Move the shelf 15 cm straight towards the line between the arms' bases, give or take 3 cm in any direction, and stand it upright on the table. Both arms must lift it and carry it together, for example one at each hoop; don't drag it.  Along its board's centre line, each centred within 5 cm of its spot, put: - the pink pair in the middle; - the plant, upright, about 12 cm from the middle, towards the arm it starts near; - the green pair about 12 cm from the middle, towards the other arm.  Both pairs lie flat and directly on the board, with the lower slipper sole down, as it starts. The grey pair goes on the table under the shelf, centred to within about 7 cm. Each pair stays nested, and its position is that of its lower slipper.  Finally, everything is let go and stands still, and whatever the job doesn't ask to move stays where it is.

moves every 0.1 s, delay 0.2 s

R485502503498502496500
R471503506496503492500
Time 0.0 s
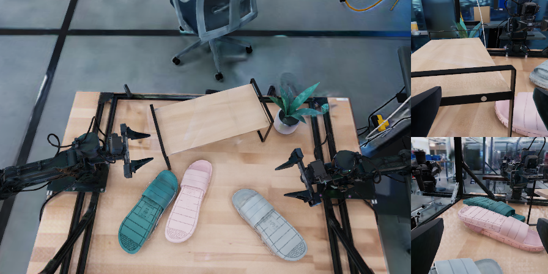C565 R560711309402499479479500598080 L456714342598506520520505402080

R478499504497502495500
R478500504497502495500
R470505505496504491500
R464502507495505491500
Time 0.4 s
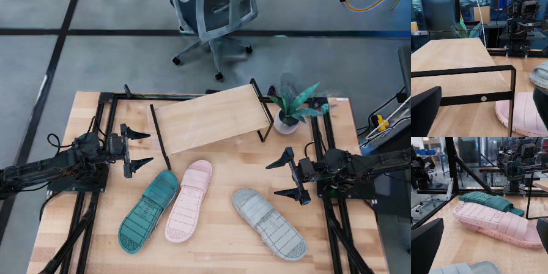C565 R551714310402509481482506598080 L456714342598506520520505402080

R464506506495505491500
R465510507496505491500
R465510506496505492500
R479505504497503495500
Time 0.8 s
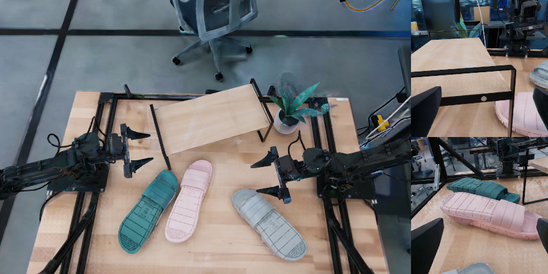C565 R537718313403522488491515599080 L456714342598506520520505402080

R479507504497503495500
R472512505497504493500
R466514506496505492500
R466514506495506492500
